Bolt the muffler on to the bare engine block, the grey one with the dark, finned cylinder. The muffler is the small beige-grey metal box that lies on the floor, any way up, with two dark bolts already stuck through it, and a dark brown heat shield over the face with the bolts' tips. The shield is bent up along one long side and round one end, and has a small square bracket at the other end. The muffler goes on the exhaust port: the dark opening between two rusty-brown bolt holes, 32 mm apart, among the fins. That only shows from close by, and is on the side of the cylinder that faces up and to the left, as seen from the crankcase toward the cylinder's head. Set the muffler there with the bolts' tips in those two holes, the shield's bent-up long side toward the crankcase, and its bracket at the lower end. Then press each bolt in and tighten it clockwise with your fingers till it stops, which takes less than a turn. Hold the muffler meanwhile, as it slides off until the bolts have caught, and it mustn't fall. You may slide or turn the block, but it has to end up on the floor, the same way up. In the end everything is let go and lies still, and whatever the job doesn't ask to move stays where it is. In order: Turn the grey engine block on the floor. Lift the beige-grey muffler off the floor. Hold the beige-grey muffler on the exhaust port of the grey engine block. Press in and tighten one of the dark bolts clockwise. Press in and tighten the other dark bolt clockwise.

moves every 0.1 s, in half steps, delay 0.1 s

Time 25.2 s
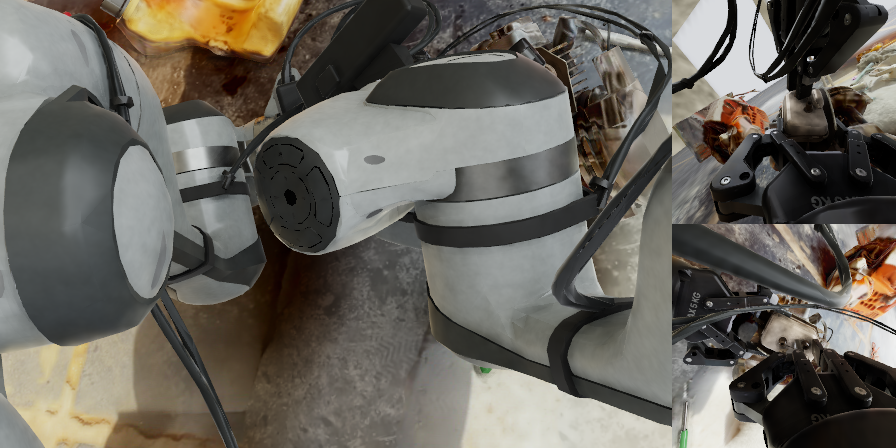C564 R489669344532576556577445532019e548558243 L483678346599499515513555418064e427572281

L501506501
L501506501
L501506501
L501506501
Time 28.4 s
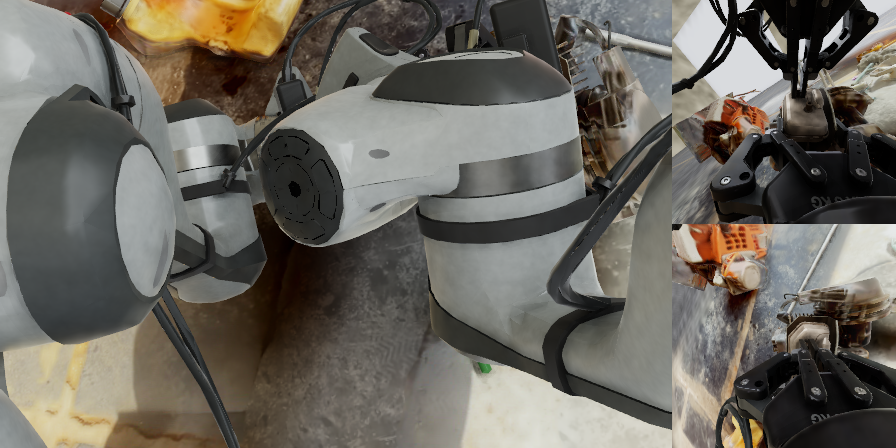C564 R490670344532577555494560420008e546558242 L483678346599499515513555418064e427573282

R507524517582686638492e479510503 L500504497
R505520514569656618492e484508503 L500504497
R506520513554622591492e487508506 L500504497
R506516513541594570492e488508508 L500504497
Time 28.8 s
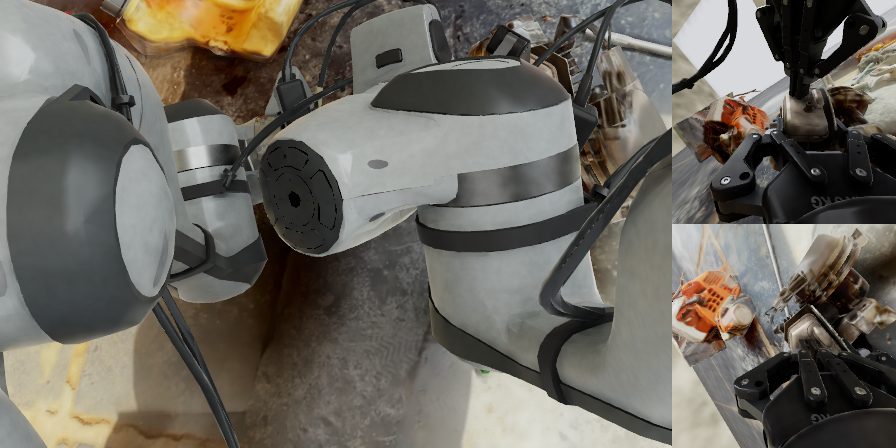C564 R490670344532576556442563448008e544558241 L483678347599499515513555418064e427573282

R506518513539586565492e488508508 L500504497
R504514510523552538492 L500504497
R500500500500500500492 L500504497
R500500500500500500492 L500504497
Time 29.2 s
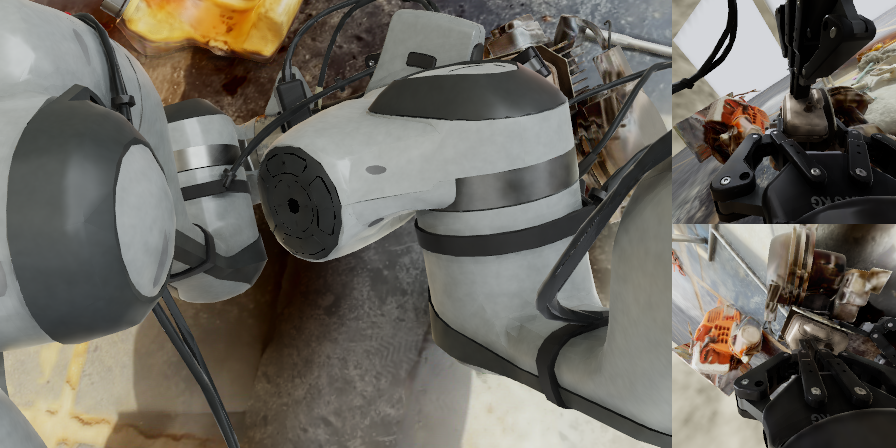C564 R489670344532576557417552478008e544558241 L483678347599499515513555418064e427573282

L500504497
L500504497
L500504497
L500504497
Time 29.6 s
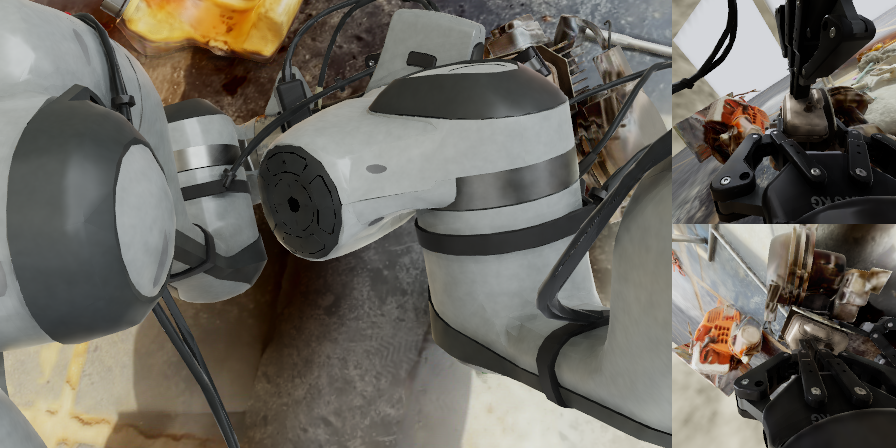C564 R489670344532575557417552479008e544558241 L483678347599499515513555418064e427573282

L500504497
L500504497
L500504497
L500504497
L500504497
L500504497
R497496497500500500514 L500504497
R496490493500500500512 L500504497
R494486490498494494512 L500504497
R497486487495488491500 L500504497
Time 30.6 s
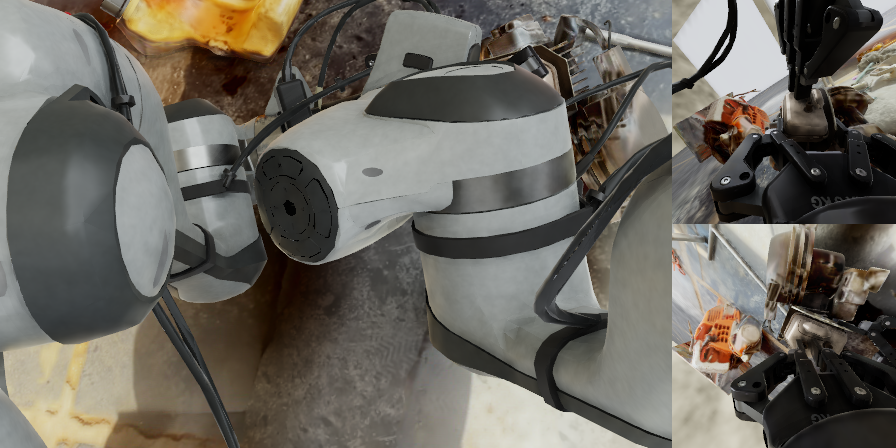C564 R488668343532575558418553477020e544557240 L483678347599499515513555418064e427573282

R495496491481458469500 L500504497
R495500494468430448500 L500504497
R493504498464424441500 L500504497
R493504501465424440500 L500504497
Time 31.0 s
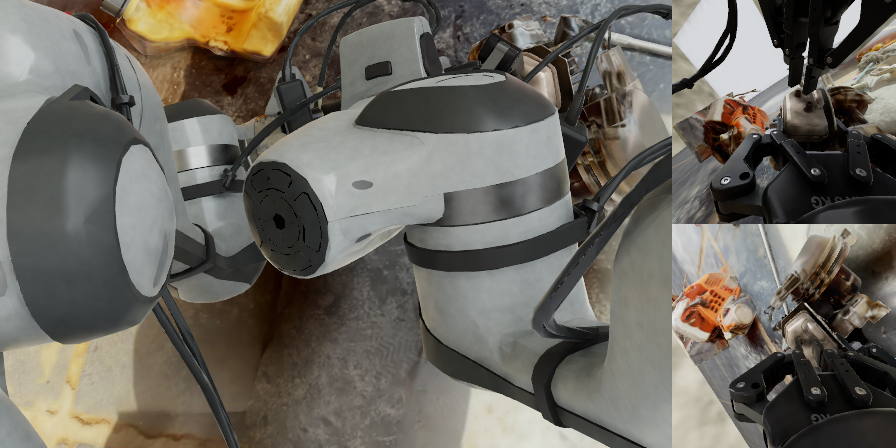C564 R487668342532575557458566437020e545557239 L483678347599499515513555418064e427573282

R492506499465422440500 L500504497
R493504501465424443500 L500504497
R494502502465424443500 L500504497
R493502501467422441500 L500504497
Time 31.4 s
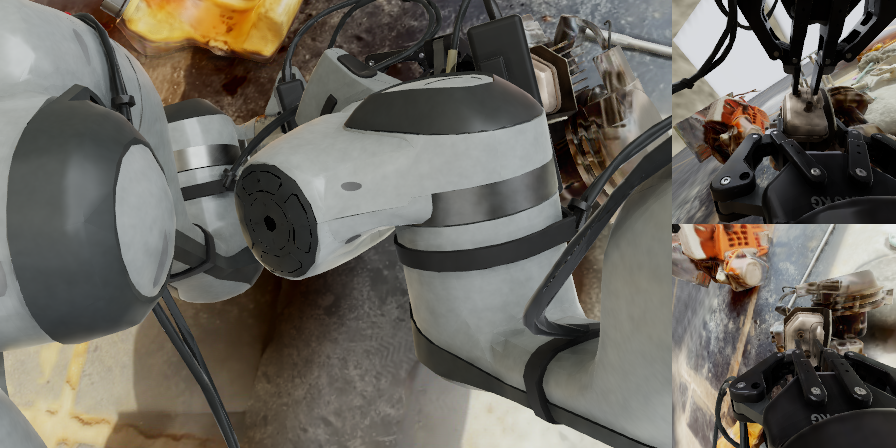C564 R486669342532576557531548418020e544558241 L483678347599499515513555418064e427573282

R492504499467422441500 L500504497
R492504499467424441500 L500504497
R493504501465424443500 L500504497
R493504501465424443500 L500504497
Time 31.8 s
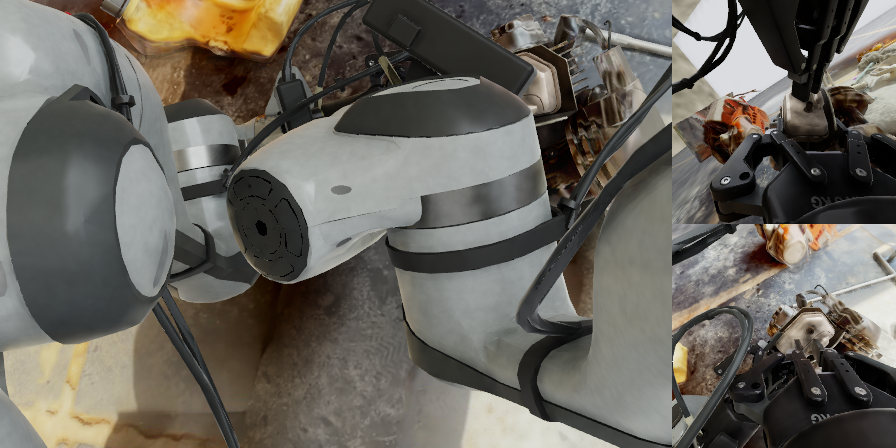C564 R484670341532575557586503448020e544559242 L483678347599499515513555418064e427573282

R493504501465422443500 L500504497
R493504501467422441500 L500504497
R493506501468426443500 L500504497
R493504501468428446500 L500504497
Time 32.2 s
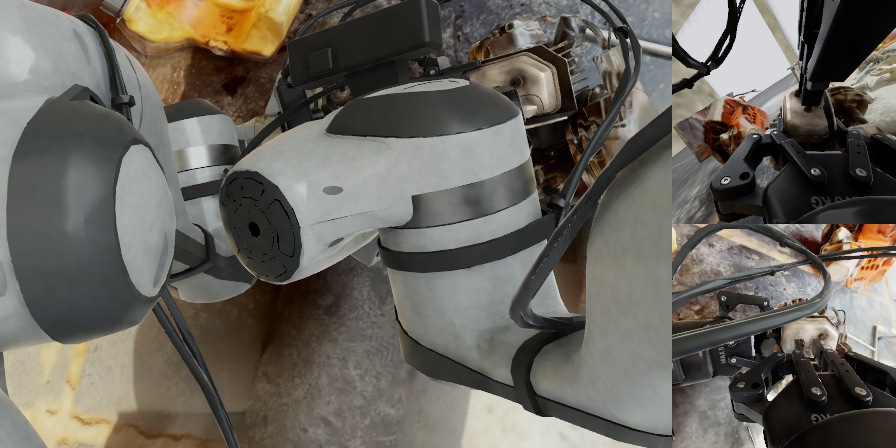C564 R482671341532575557589456509020e544559244 L483678347599499515513555418064e427573282

R496504504479456468500 L500504497
R502506506492484488500 L500504497
R504510507496496496500 L500504497
R502510506 L500504497
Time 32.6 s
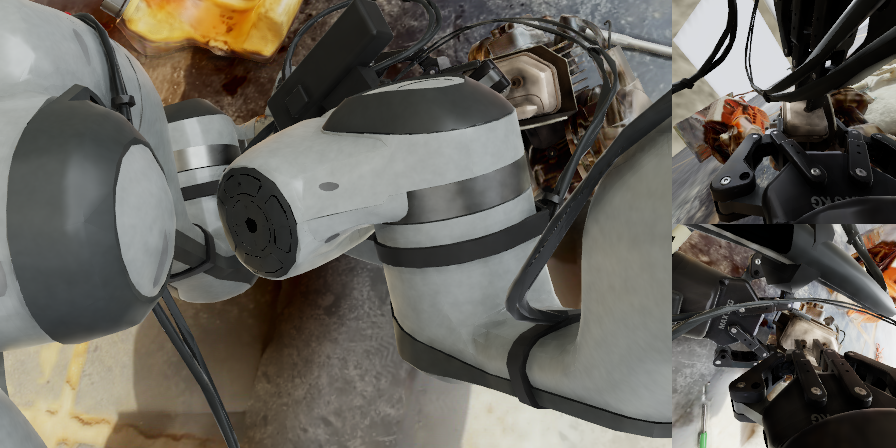C564 R482672342532576557577444531020e544560246 L483678347599499515513555418064e427573282

R501506507 L500504497
R503504503 L500504497
L500504497
L500504497
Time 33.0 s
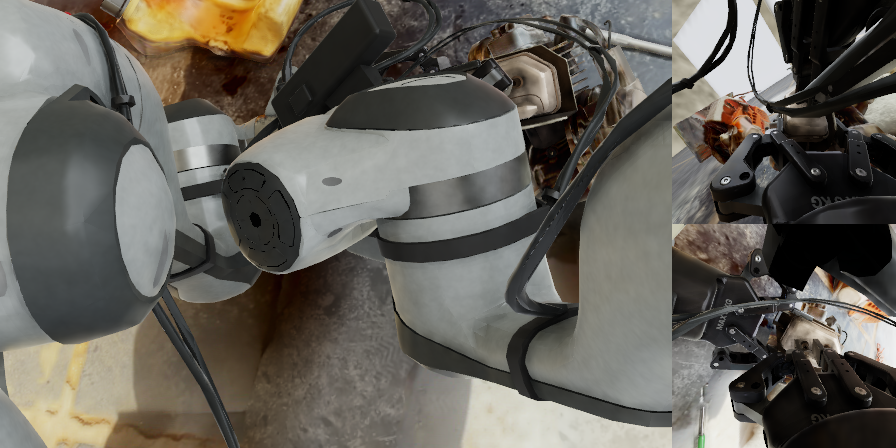C564 R483673343532576556577445531020e544561247 L483678347599499515513555418064e427573282

L500504497
L500504497
L500504497
L500504497
L500504497
L500504497
R499500501500500500480 L500504497
R500504503500500500480 L500504497
R501506504500500500482 L500504497
R503504503501500499491 L500504497
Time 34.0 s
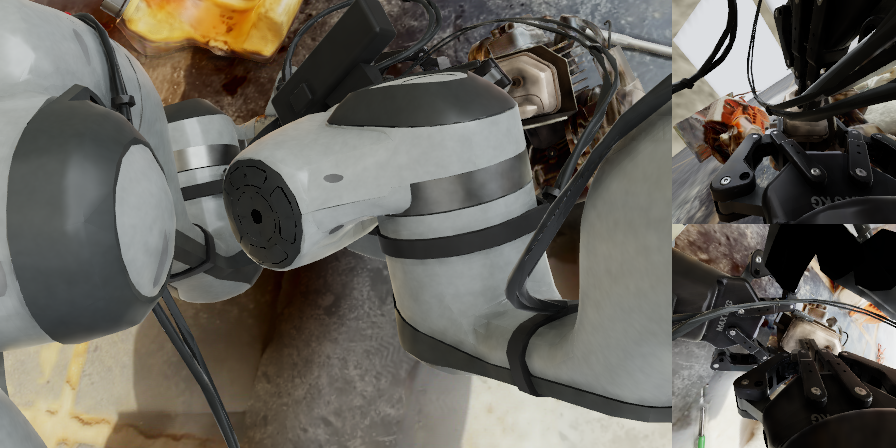C564 R482673343532576556577445531008e544561247 L483678347599499515513555418064e427573282

R503504503514530522492 L500504497
R503504503526560544492 L500504497
R503506503530570551492 L500504497
R503506503531574556492 L500504497
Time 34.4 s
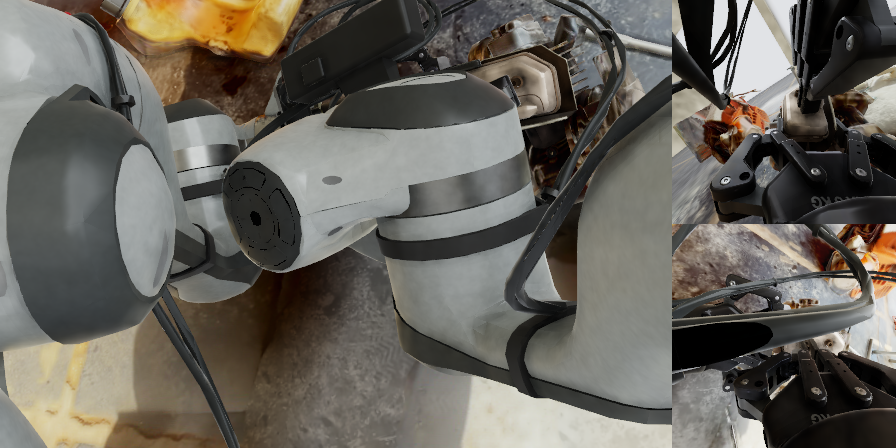C564 R482673343532576556594466492008e543561246 L483678347599499515513555418064e427573282

R501504501532574557492 L500504497
R501504501533574556492 L500504497
R503506503533576556492 L500504497
R500504500535580560492 L502504496
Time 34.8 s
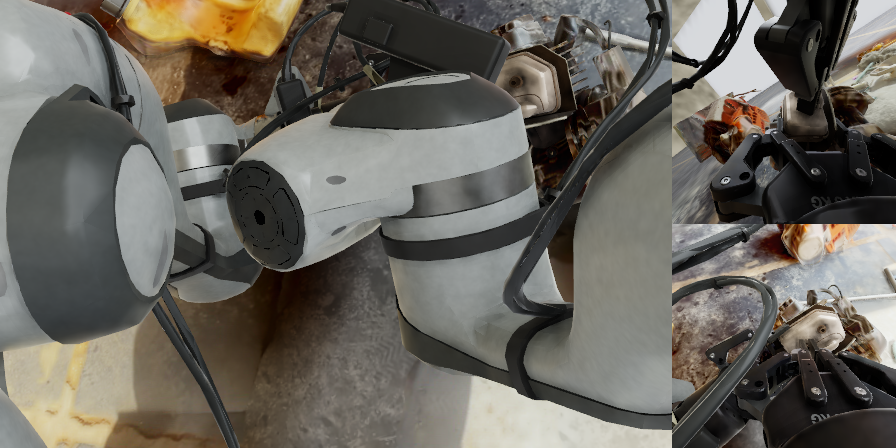C564 R483674343533576557580510441008e543561246 L483678347599499515513555418064e427573282

R500506503537588569492 L502504496
R500510506535580560492 L502504496
R501512507536580562492 L502504496
R502514509554626597492e488504495 L502504496
